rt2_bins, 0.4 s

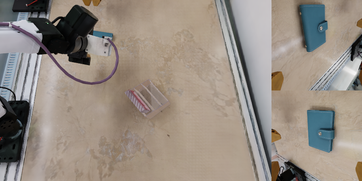R 239 -27 111, 15 64 -75, -18 -73 -66, 92. L 241 146 111, -15 -68 -72, -16 -70 69, 93. Camera 382 -537 753, 2 44 -90, 100 -3 1

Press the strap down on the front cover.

1 128 128 128 128 128 128 1 128 128 128 128 128 128 0
